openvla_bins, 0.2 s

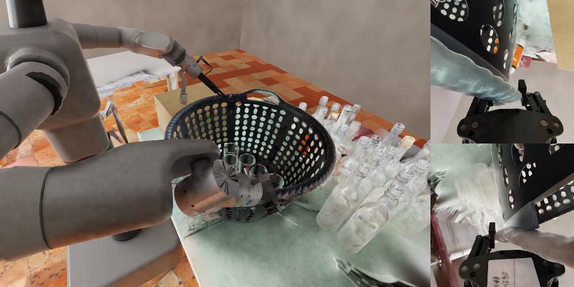R 145 118 494, 61 22 76, -26 -85 45, 33. L 37 -190 860, 75 61 27, -9 -30 95, 34. Camera 692, 2 -76 -65

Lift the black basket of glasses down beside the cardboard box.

128 127 125 128 128 128 218 128 126 127 128 128 128 217
